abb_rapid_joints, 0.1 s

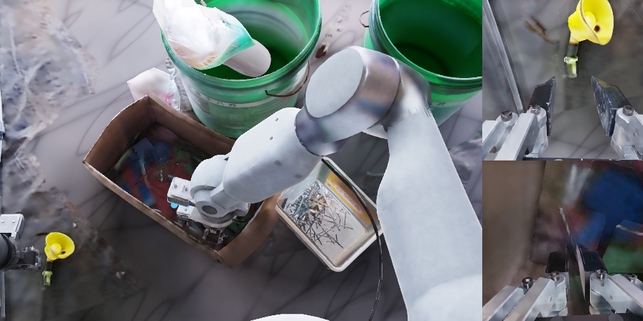R joints 10 84 -113 75 107 -31 8, 322 -28 25, -10 6 -99, 86 -49 -11, 10. L joints -27 -41 125 -93 -123 20 -16, 337 350 103, 0 0 -100, -21 -98 0, 33. Camera 103 -26 1188, 31 -7 -95, -24 -97 0
T_ROB_R: MoveAbsJ [9.9,84.0,-112.8,74.7,106.5,-30.6,8.4], vmax, fine, tool0;
T_ROB_R: g_MoveTo 10.1;
T_ROB_L: MoveAbsJ [-27.4,-41.4,124.6,-92.5,-123.2,19.6,-16.0], vmax, fine, tool0;
T_ROB_L: g_MoveTo 32.6;

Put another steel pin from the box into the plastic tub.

T_ROB_R: MoveAbsJ [9.4,83.8,-112.8,73.9,106.4,-30.5,8.0], vmax, fine, tool0;
T_ROB_R: g_MoveTo 10.3;
T_ROB_L: g_MoveTo 31.6;
